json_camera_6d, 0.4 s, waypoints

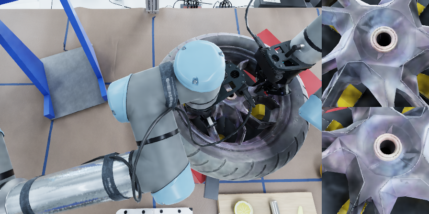R 294 -60 635, -20 39 90, -33 -89 32, 14. L 111 13 603, 17 25 95, 44 85 -30, 14. Camera 794, 1 -33 -94
{"right": {"position": [0.294, -0.060, 0.635], "rotation": [-0.924, 0.231, -0.303, -0.327, -0.890, 0.317], "gripper": 0.014}, "left": {"position": [0.111, 0.013, 0.603], "rotation": [0.881, -0.472, -0.031, 0.442, 0.846, -0.297], "gripper": 0.014}}

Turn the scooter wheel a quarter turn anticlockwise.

{"right": {"position": [0.292, -0.060, 0.638], "rotation": [-0.919, 0.239, -0.313, -0.337, -0.889, 0.310], "gripper": 0.000}, "left": {"position": [0.115, 0.014, 0.606], "rotation": [0.878, -0.476, -0.042, 0.445, 0.846, -0.294], "gripper": 0.000}}
